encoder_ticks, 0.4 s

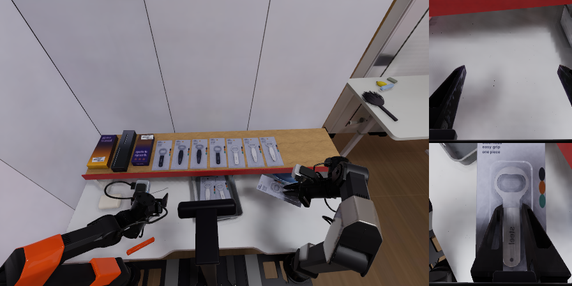R joints -24 82 -74 76 48 -83, 207 -280 183, 33 64 -70, 87 -48 -3, 18. L joints -52 68 -36 8 38 -27, 238 208 139, 81 -9 -58, -10 -99 0, 92. Camera -106 -14 840, 64 -2 -77, -5 -100 -1
1770,2980,1206,2911,2594,1107,18,1456,2820,1634,2141,2479,1744,92

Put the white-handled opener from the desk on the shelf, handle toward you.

1797,2957,1141,2761,2534,1421,0,1456,2820,1634,2141,2479,1744,93
